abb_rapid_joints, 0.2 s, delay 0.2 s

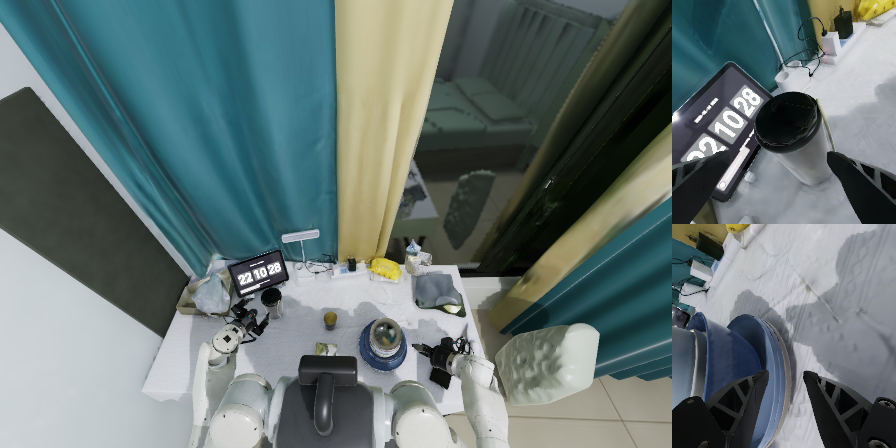R joints -138 -47 123 -105 77 54 25, 266 -333 65, 51 59 -63, -9 -69 -72, 34. L joints 123 -63 -123 -134 9 32 -50, 368 309 186, 78 -22 -58, -52 -74 -42, 82. Camera -79 -28 1219, 66 3 -75, 3 -100 -1
T_ROB_R: MoveAbsJ [-138.5,-47.0,122.9,-105.3,76.7,54.0,25.1], vmax, fine, tool0;
T_ROB_R: g_MoveTo 33.5;
T_ROB_L: MoveAbsJ [123.0,-63.4,-123.3,-134.5,9.2,31.5,-50.0], vmax, fine, tool0;
T_ROB_L: g_MoveTo 82.4;

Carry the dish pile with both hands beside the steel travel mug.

T_ROB_R: g_MoveTo 34.5;
T_ROB_L: MoveAbsJ [131.3,-42.2,-123.2,-134.2,13.7,9.1,-49.4], vmax, fine, tool0;
